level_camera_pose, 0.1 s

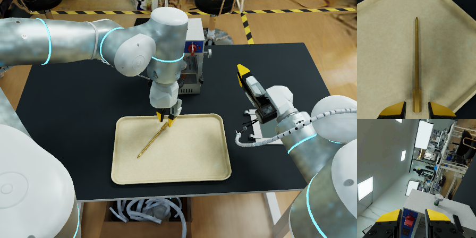R 197 640 694, -38 -16 91, 18 95 24, 32. L -38 830 643, -10 98 -18, -83 2 56, 29. Camera 857, 1 79 62, 100 -1 0
R549660424462484591518595524032 L491708411490598482417502556029

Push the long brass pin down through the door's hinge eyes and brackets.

L491709411489598482417501556028
